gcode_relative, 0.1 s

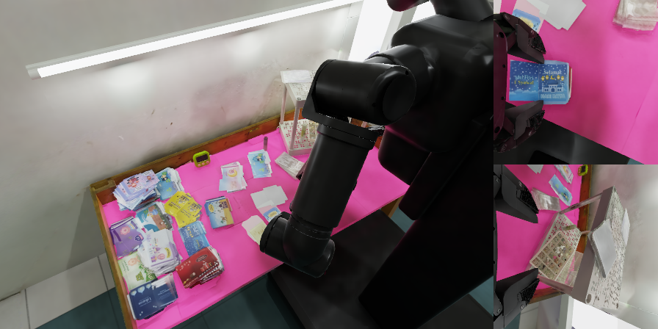R 263 -217 206, 80 14 -58, 16 -99 -2, 82. L 125 114 14, 7 -16 -98, -92 -40 0, 70. Camera -261 588 919, 59 -34 -73, -50 -86 0

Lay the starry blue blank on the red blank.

T2 G91 G1 X0.5 Y0.3 Z-2.8 A0.0 B0.0 C0.0 S65.0
